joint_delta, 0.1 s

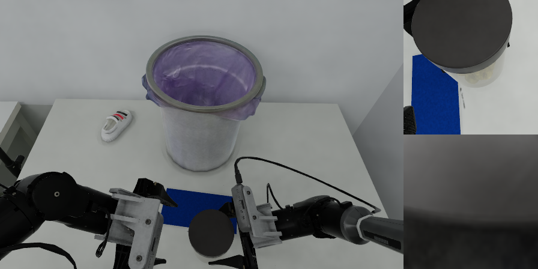R joints 19 93 -32 -91 -61 29, 185 -18 107, -8 90 -43, 98 14 12, 80. L joints -31 65 -47 -36 57 92, 172 78 196, 9 -62 -78, -95 17 -24, 94. Camera -8 16 690, 63 -1 -77, 0 -100 2

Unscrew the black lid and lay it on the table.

R535517508512521495459 L489522453464568534500
